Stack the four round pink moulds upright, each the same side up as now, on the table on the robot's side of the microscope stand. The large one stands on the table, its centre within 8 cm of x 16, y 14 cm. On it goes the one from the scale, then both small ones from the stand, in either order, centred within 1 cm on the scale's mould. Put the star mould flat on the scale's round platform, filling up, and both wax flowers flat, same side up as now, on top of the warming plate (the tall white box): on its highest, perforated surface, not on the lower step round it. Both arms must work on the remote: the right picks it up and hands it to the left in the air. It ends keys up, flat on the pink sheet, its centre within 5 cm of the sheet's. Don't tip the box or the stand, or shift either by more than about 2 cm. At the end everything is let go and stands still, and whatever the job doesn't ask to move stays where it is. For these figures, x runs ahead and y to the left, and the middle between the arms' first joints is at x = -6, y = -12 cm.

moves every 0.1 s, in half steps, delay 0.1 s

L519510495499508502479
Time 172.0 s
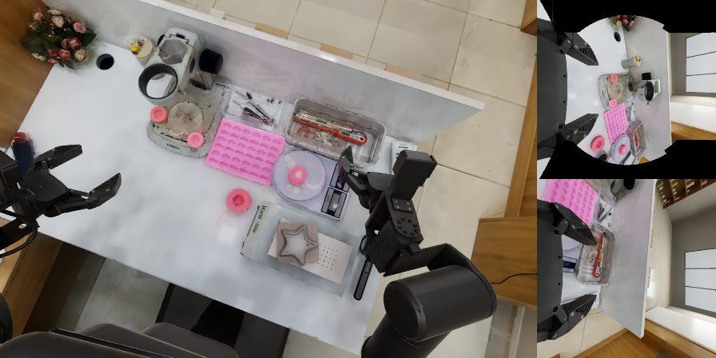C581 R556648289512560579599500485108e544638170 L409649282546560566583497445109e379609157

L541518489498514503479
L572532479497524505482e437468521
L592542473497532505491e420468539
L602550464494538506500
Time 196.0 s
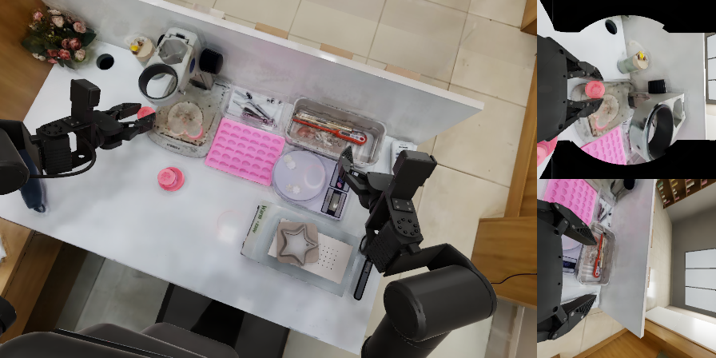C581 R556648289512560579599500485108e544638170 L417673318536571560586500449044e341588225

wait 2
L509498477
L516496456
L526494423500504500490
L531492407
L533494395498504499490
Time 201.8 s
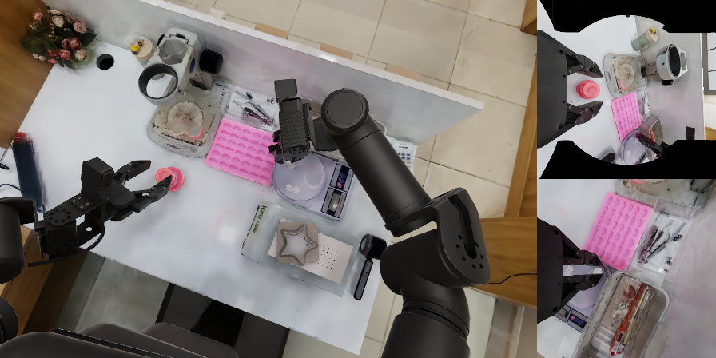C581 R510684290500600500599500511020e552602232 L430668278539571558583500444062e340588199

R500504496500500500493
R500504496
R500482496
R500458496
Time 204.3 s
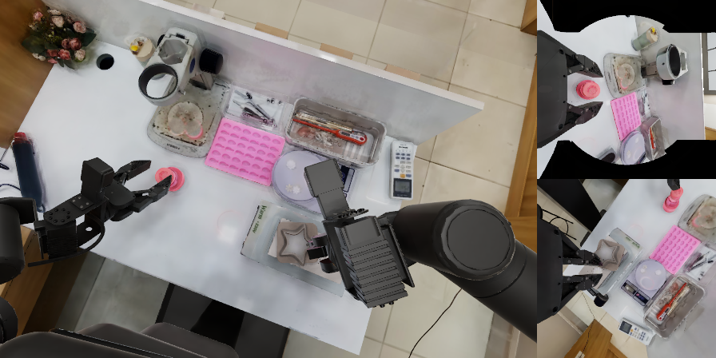C581 R527642235500600500594500533020e591571195 L430668278539571558583500444062e340588199

R523548428498494499490
R512556459
R502550480
R500538488
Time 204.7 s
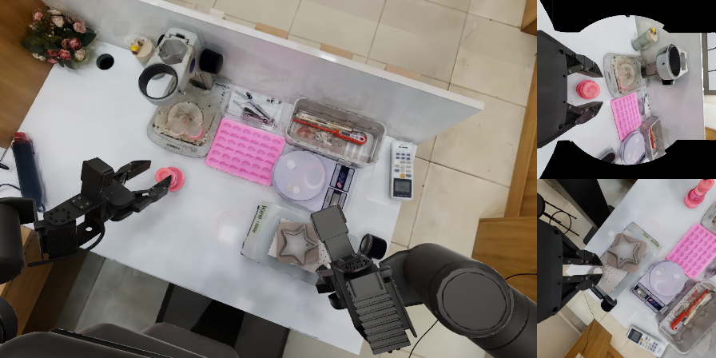C581 R531652223500600501593500536020e593571183 L430668278539571558583500444062e340588199

R499518495499498502514
R499506497500498500513
R500502500500500500510
hold
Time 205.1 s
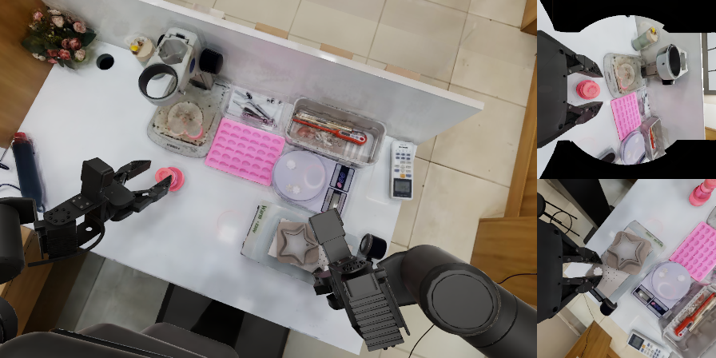C581 R531655222500600500593500537030e593572183 L430668278539571558583500444062e340588199

R500480500
R500460500
R503450506
R503452506
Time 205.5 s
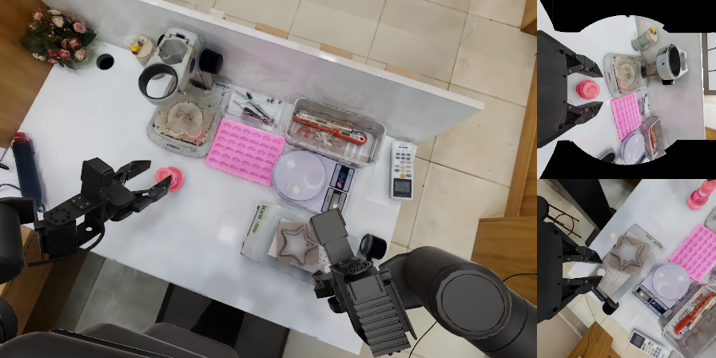C581 R530650221499600499593501537031e593571182 L430668278539571558583500444062e340588199

R503470506e500478500
R504490505e501484503
R503498502
hold
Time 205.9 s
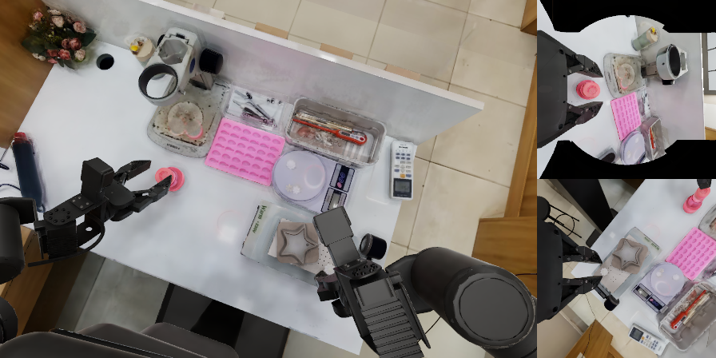C581 R531645222499600500593501537031e593568182 L430668278539571558583500444062e340588199

hold
hold
R489490526500502500513
R479478552500504500513
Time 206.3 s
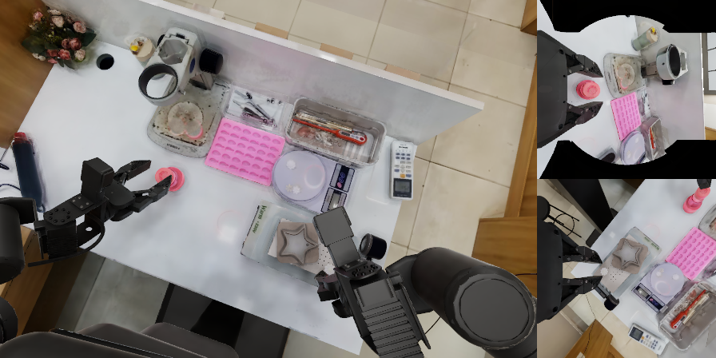C581 R531645222499600500593501537031e593568182 L430668278539571558583500444062e340588199

R468476588501506498510
R460478609501506498500
R455488617503506499500e458462617
R456498620503506499500e447458611
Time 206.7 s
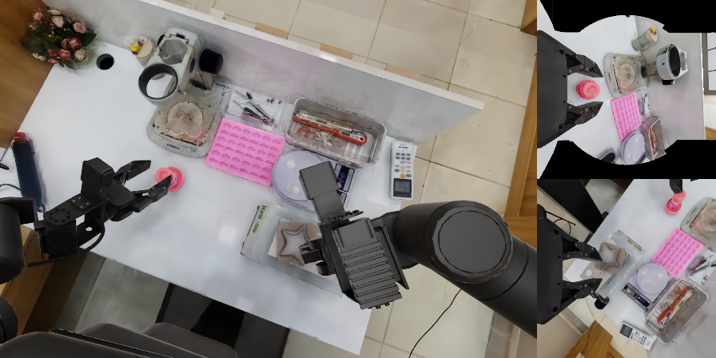C581 R524641236499600499594501533044e590566198 L430668278539571558583500444062e340588199

R464528611502508497500
R463556599501510498500
R470590568498508499500
R477610547498508499500
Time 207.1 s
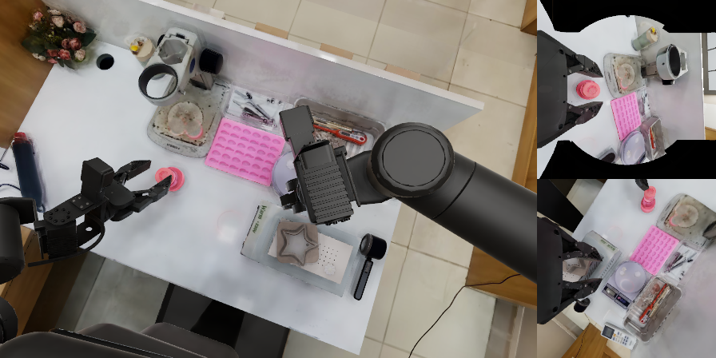C581 R515648261500600501596500527044e579564219 L430668278539571558583500444062e340588199

R483620529496508500500
R485620521496508500500
R486598515497506501500
R489578507
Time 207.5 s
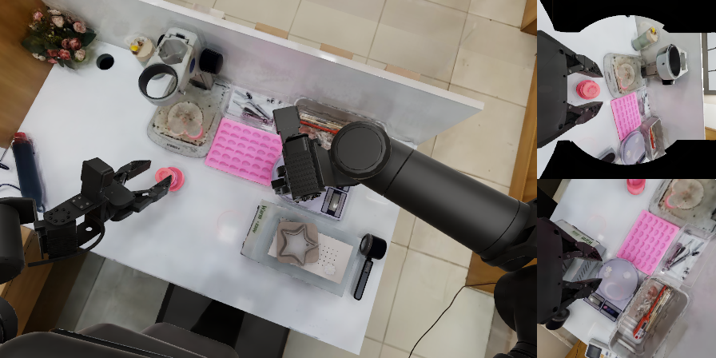C581 R512670269500600501598500521044e572575227 L430668278539571558583500444062e340588199

R495542504
R497516498
hold
hold
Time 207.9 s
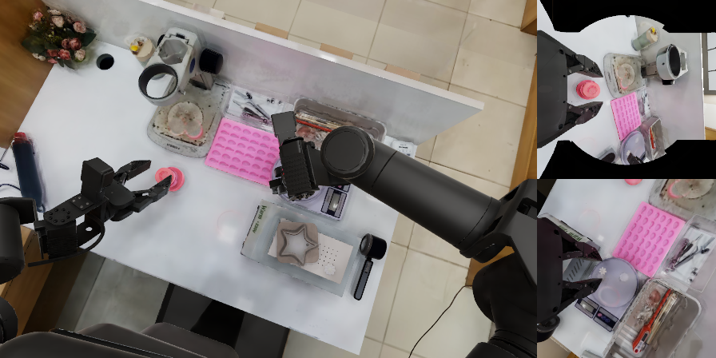C581 R511677269500600500598500521044e570579228 L430668278539571558583500444062e340588199

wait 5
R499516502
R499534502
R497538498
R499532495
R499518497498502499469
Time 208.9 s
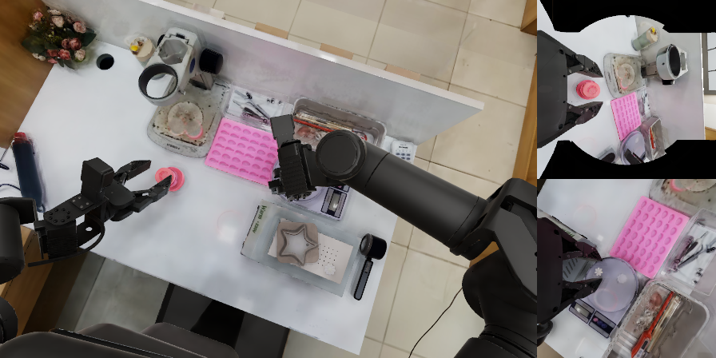C581 R511683270500600501598500521044e568582229 L430668278539571558583500444062e340588199

R501506498498502499469
R501502498500500500476
R505504496500500500490
R505504496500500500494
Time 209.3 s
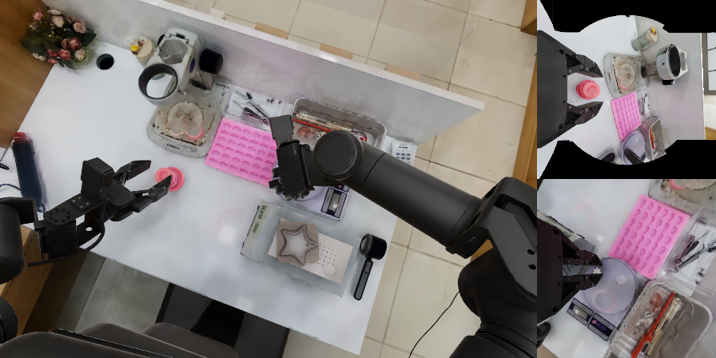C581 R510684270500600500598500520019e568583229 L430668278539571558583500444062e340588199

R505504496498500499494
R505504496498500499494
R505480496498500499504
R505456496
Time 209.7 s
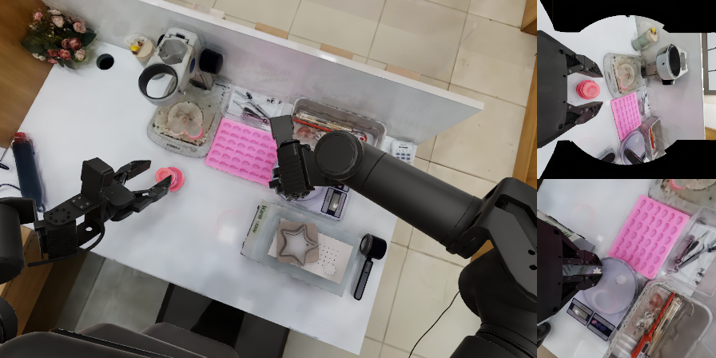C581 R510684270500600500598500520020e568583229 L430668278539571558583500444062e340588199

R502442501
R501440505
R502464504e509492492
R502486504e506502494
